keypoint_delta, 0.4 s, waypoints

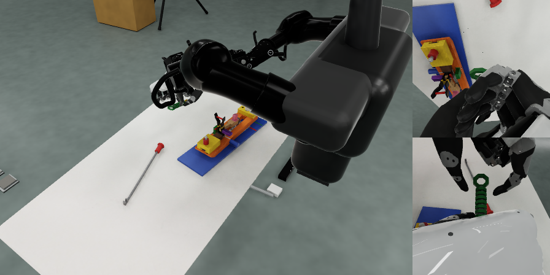R -90 669 968, -53 60 -60, -79 -8 61, 15, tips -36 128 219, -31 160 204, -40 120 158, -60 125 150, -80 130 142. L -105 644 943, 33 89 32, -69 -1 72, 35, tips 36 119 224, 31 171 207, 41 123 159, 61 128 151, 82 134 144. Camera 841, 0 65 76, 100 0 0

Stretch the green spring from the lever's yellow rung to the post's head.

R500500500488499509512501491t500500500i500500500l500500500 L506520509504500499497500505t500500500i500499500
